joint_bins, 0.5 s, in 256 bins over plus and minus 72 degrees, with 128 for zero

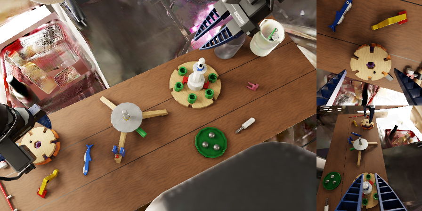R joints -82 -89 73 -77 29 -79 4, 404 -231 359, 3 76 -65, 100 -4 1, 23. L joints -100 68 -100 -83 -64 -69 43, 425 231 207, -5 -11 -99, -29 95 -9, 101. Camera 131 19 878, 32 -16 -93, -45 -89 0

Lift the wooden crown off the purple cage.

128 128 128 128 128 128 128 59 130 131 126 117 124 135 121 254
